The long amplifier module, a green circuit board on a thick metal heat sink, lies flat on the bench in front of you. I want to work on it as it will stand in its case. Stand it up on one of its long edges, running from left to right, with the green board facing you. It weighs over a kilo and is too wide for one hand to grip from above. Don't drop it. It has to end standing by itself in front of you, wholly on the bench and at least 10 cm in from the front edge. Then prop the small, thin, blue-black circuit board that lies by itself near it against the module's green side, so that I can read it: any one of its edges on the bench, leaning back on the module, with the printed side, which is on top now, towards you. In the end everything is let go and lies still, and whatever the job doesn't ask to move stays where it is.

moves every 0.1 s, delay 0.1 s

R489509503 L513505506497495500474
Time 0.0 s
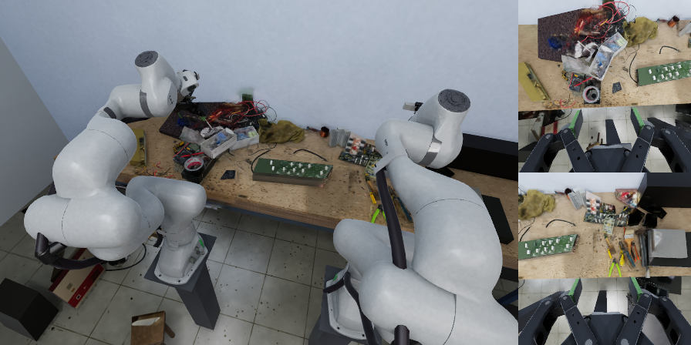C546 R623658428512587548597501474087e572614286 L437656477515587547597497474088e415615328

R477517506 L525509512493490501474
R470522508 L533512517491487501476
R463526511 L541513523489486502491
R460527512 L543512528488485501500
R461525511502501501500 L540511529489485501500
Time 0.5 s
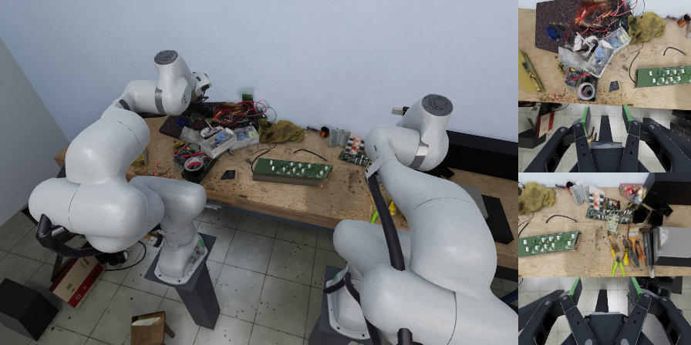C546 R616664430512588546597499476087e572614285 L446660478508591541599497486062e419609334

R461526510503502501500 L540512530489484500500
R461526510503502501500 L539512529488483500500
R464525510503502501500 L537511527489484500500
R463526511 L538512526488484500500
R463528512 L540512524487484500500
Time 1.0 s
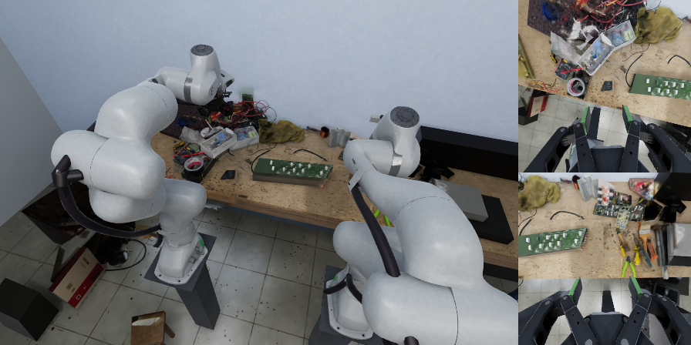C546 R602674433513588547597499476087e574614286 L461666486500595531600499505062e427596351

R464527512 L538512522488484500500
R464529513 L540513522487484500500
R463530514 L541514523487483500500
R465529514 L538513522488484501500
R464531515 L539514523488484501500
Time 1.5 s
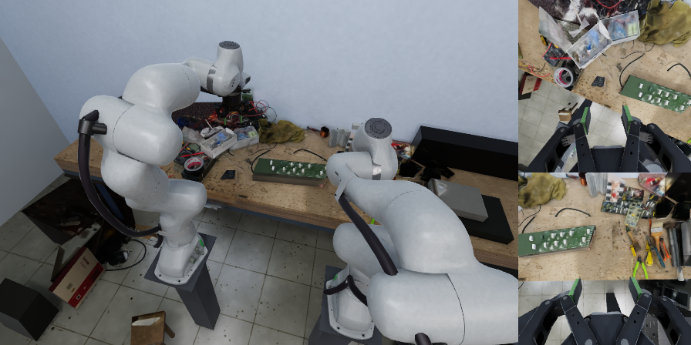C546 R590684436513587548597499475087e575611289 L475672492495598517597501525062e434589371

R463532515 L538515524487484502500
R465531515 L534514524488485503500
R464532515502501502500 L535515525488485503500
R464533516504500502500 L537516526488484503500
R466532515505500502500 L535516524489485503500
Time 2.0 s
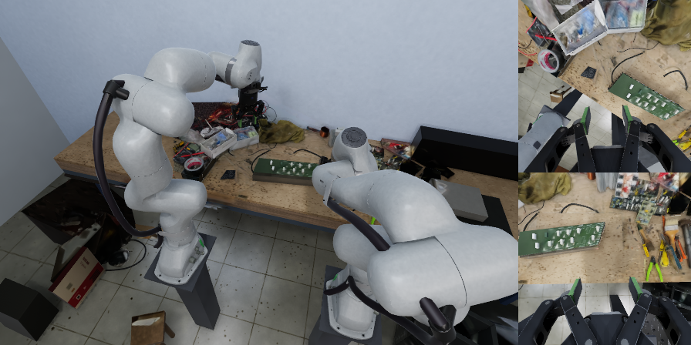C546 R578694441513586549597499476087e574602299 L489679498493600501590506542062e438588394

R466534514508499501500 L536517524489485503500
R468535515510499500500 L538519523489484503500
R473532515512500499500 L536517521489485503500
R477533517513499497500e448494557 L539519521489485504500
R478535518514498496500 L540521521489485504500
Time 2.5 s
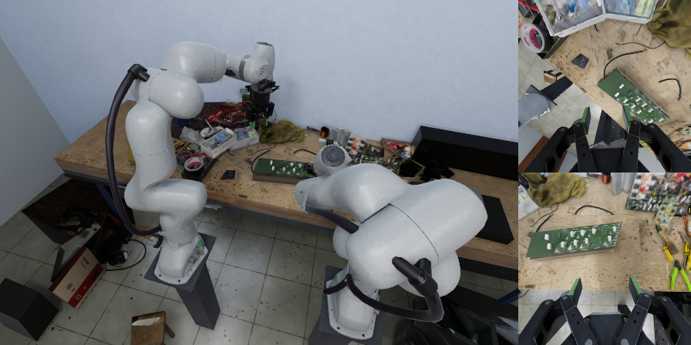C546 R565705446511580559597502478087e564597313 L502686503493599485580514558062e440594417

R479534517512498497500 L538520520490486504500
R475535519512498499500 L539522520490485504500
R472535521512499501500 L538524520489485504500
R473532522512499501500e437534553 L535522519490485504500
R472534523514499500500e425553540 L537524519490485504500
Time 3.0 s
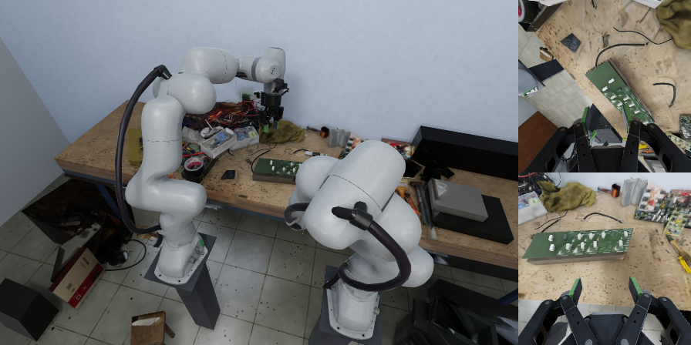C546 R558716450513570570598499482087e548598333 L515694507495596472569524568062e445604435

R475538523515498498500 L538525518489485503500
R484537522514499495500 L537524516489485503500
R490538525516499492500e399645451 L539525514489484502500
R492536527520499490500e410667437 L540526513489484501500
R493532530521498489500e430672437 L538524511489485501500
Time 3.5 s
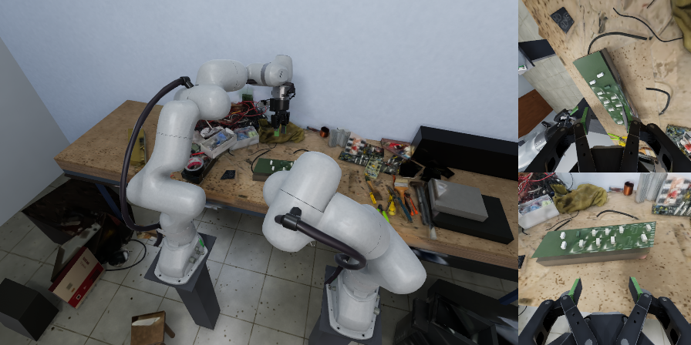C546 R545730455509563577598507484087e524619340 L528705512499591458553536576062e454623449

R496522527519496490500 L529516509492489501500
R498517526517495492500 L525513508493490501500
R499512523514496494500 L521510506494491500500
R498511518511496496500 L519508505494492500500
R497510515509496498500 L517507504495493500500
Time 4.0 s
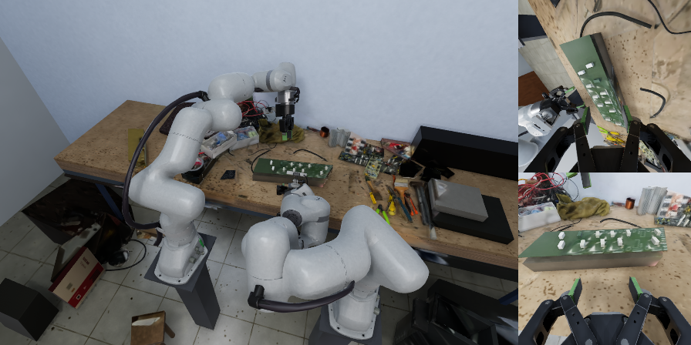C546 R542739462513548587599501485087e508659325 L536713514503587450544544579062e461638456

R498507512508497499500 L515506504496494501500
R498504511507497500500 L514505503497494501500
R499502510508498500500 L513505502497495500500e519542500
R499501509508498500500 L513504502497495500500
R499501509508498500500e505532494 L512504502497495500500
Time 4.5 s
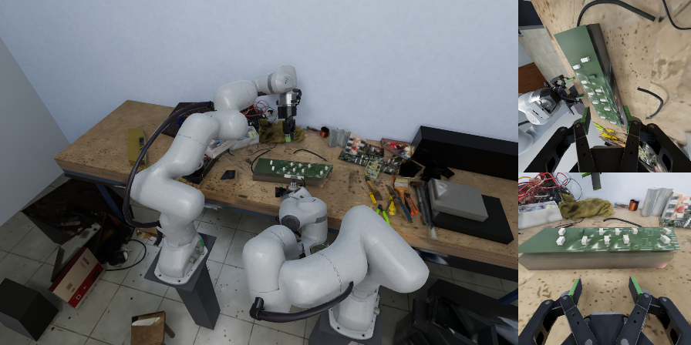C546 R540745465511544589599499488087e508673323 L541717515506584446538548579062e467651457

R500499508507498499500e504527495 L511503502498496500500
R502497507506499499500 L509502501499497500500
R503495506505499498500 L506499500
R504493506505499498500 L504496499
R505493505504499498500 L503495499
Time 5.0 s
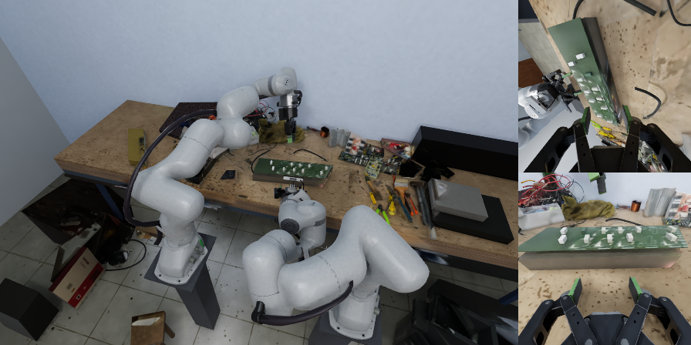C546 R539747466510541591599501489087e509677323 L543719516509583445536549580062e470660457

R505493505504499498500 L502496499
R504495504504499498500 L502498500
R502496503503499499500
R500498501
L499502500
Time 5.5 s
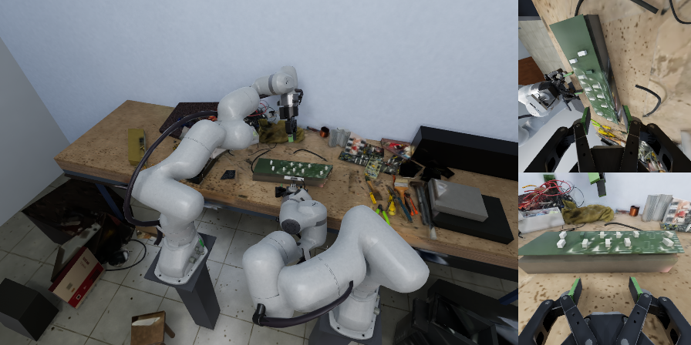C546 R541745467511538592599499489087e509680322 L544718516509583445535549580062e471661457

hold
hold
hold
hold
hold
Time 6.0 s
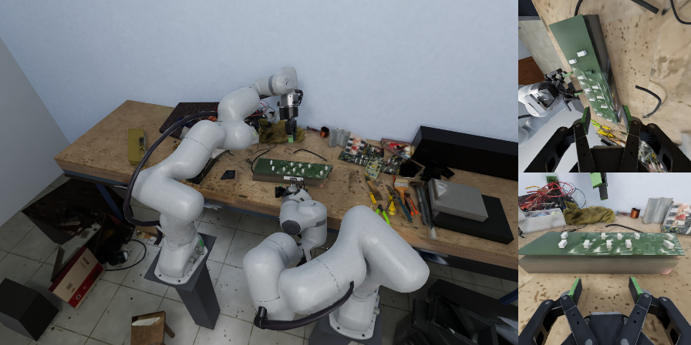C546 R540745468510537593599499490087e510682322 L544718516509583445535549580062e471662457

hold
R501509511 L499503500
R502518523 L500508500
R503519525 L500508500
R505516528e495515533 L500512500500500500500
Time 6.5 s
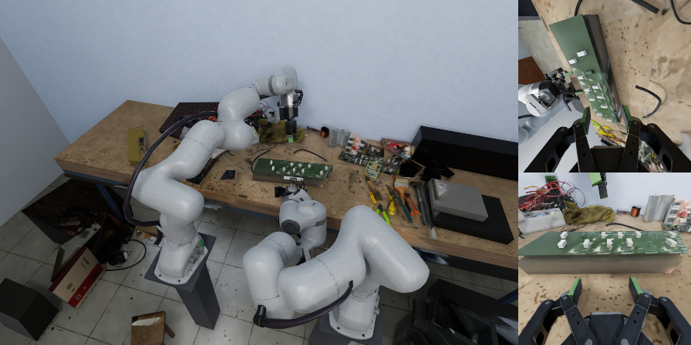C546 R540746468510537592599500489087e510682322 L544718516509583445535549580062e471662457

R504512528e498517529 L501515500e489476503
R502507526500501499500 L501517501e488474503
R499503526500502499500 L502519501e488472503
R499500529500506499500 L499517499501501500500e488472503
R501499533499511498500e494485526 L499515500e488472503
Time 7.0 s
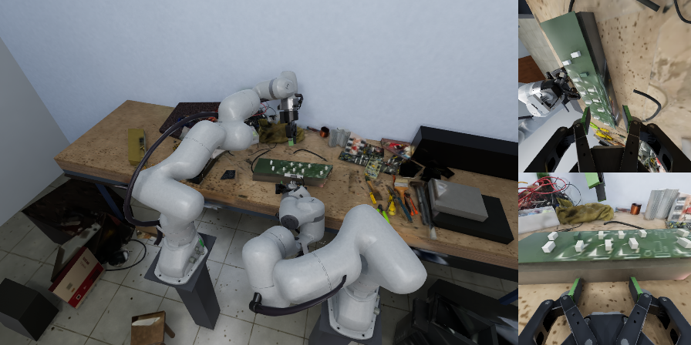C546 R541750477512537592599501486087e508686332 L544724516509583445534550580062e471662457

R502500536499511498500e494483530 L498515499e488472503
R504500538498510498500 L497513499502501499500e488473503
R506498536498507499500 L497513499e489474503
R508497533498505499500 L496513498e490476503
R508496527498504499500 L494516495e491480502
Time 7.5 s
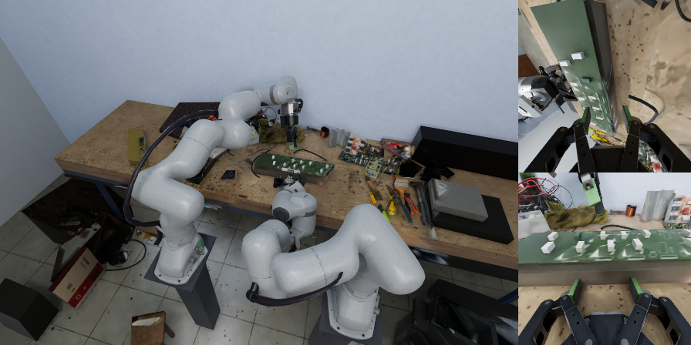C546 R542751487520536591597501478087e507686338 L546731516510584446532548581062e469661458

R506495521498503498500 L495520495501503499500
R504495515498502498500 L495524494501503499500
R503495511498502498500 L495523493
R502495508498502498500 L495517493
R503495509498502498500 L494510491
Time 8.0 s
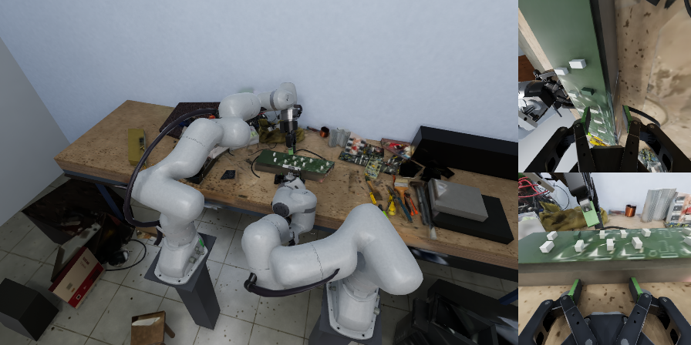C546 R543752491522536591597502476087e507685343 L545739515510584446532548581062e468659458

R503495509498502498500 L493504489
R503495510498502498500 L493501487
R503495510498502498500e497482516 L492498488
R503495511498502498500e497482518 L492497487
R503495511498502498500 L492497487
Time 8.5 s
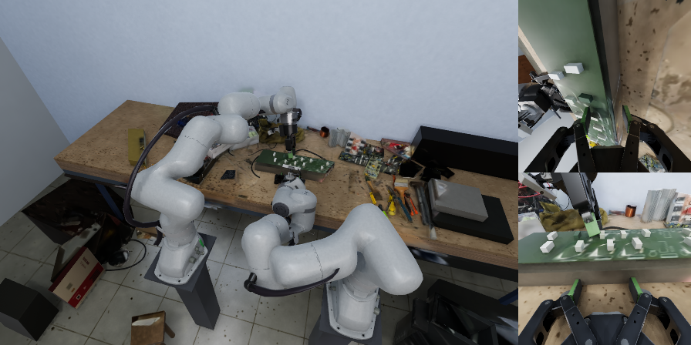C546 R543751491522536591597501476087e507685344 L545742513510584446532548581062e467655458

R503496511497502499500 L492497486
R503496510497502499500 L493498486
R503496508497502499500 L493497488
R503496508497502499500 L494497490
R503496507497502499500 L495497492501502498500
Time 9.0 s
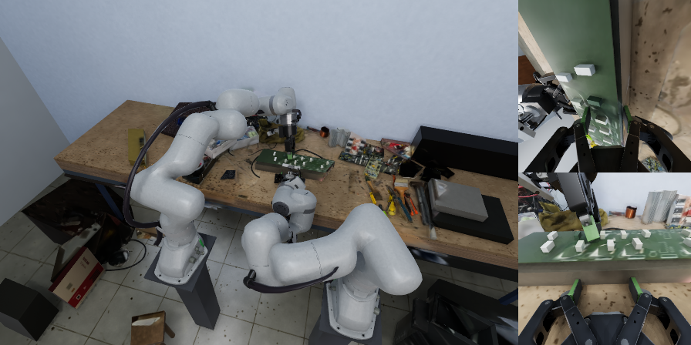C546 R543751493522536591597501476087e507685346 L544742511509584446532549581062e465650458

R503496507498502499500 L496498493501502498500
R503496507498502499500 L497498494501502498500
R502496506 L497498494501503498500
R502496505 L496499492
R501496502 L496502490
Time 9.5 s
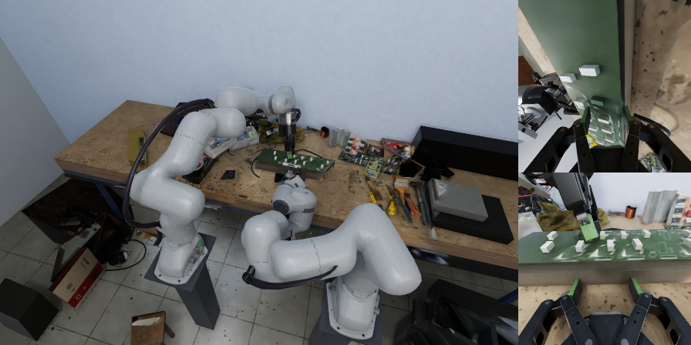C546 R544751494523537590597500475087e507683347 L543740512510585448533546582062e464648458

R500497501 L497505489
R500497499 L497507488497501501500
R500498499 L497507488496501502500
R500498500 L497507488496501502500
R500498500 L497507488496501502500
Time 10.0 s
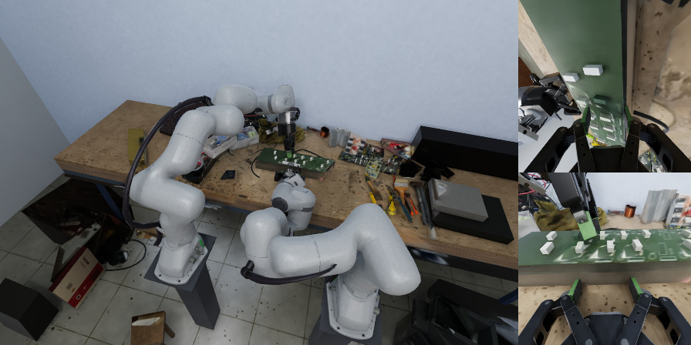C546 R544751495524538589597500474087e506680349 L543739512512585449534544583062e463645458

R501498500 L497507488496501502500
R500498500 L497507488496501502500
R500498500 L497507488496501502500
R500498500 L497507488496501502500
R500498500 L497507488496501502500
L497507488496501502500
L497507488496501502500
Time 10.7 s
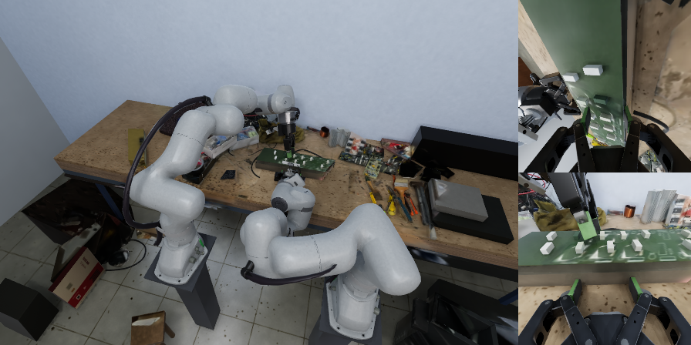C546 R544751494524538589597499474087e506680349 L543739512512585449534544583062e463645458

L497507488496501502500
L497507488496501502500
L497507488497501502500
L497507488497501502500
L497507488497502502500
L497507489496502502500
L497507489496501502500
L497507489496501502500
